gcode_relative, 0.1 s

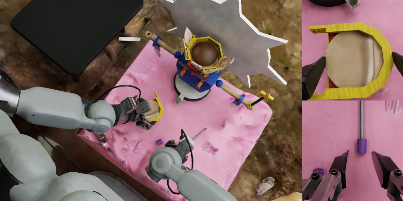R 332 -3 46, 30 -5 -95, -18 -98 -1, 35. L 373 178 56, 51 -25 -82, -44 -90 0, 88. Camera 158 -1 1275, 20 16 -97, 64 -77 0

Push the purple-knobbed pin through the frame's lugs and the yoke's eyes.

T1 G91 G1 X2.6 Y-1.5 Z-8.2 A-0.2 B0.0 C0.0 S35.7
T2 G91 G1 X0.0 Y0.0 Z0.0 A0.0 B0.0 C0.0 S46.9
